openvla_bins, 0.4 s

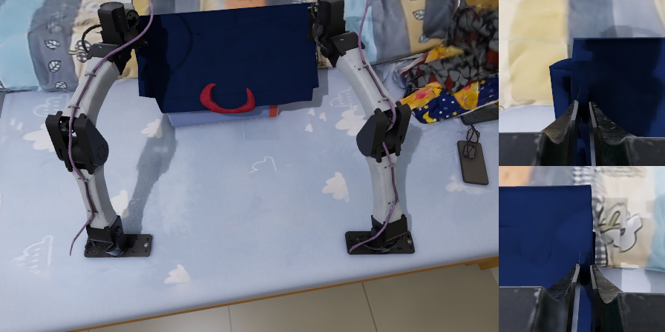R 209 -446 988, -2 -71 70, 100 -4 -2, 9. L -355 -423 995, -6 -70 72, 100 -6 2, 9. Camera 983, -2 -44 -90

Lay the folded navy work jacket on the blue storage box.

128 122 165 132 128 129 0 128 122 164 131 127 127 0
